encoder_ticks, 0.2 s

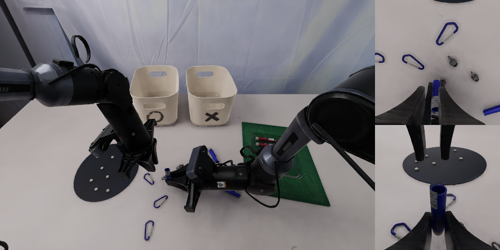R joints 34 124 -38 -47 -63 9, 255 41 54, 21 91 -36, 97 -23 -2, 12. L joints -29 100 -64 -17 58 -97, 262 92 113, -5 -25 -97, 98 -22 1, 14. Camera -9 1 493, 74 -1 -68, -1 -100 0
2439,3459,1620,1515,1327,2146,12,1718,3191,1317,1851,2704,941,14

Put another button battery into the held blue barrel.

2439,3459,1620,1515,1327,2146,0,1779,3162,1384,1842,2675,1028,18
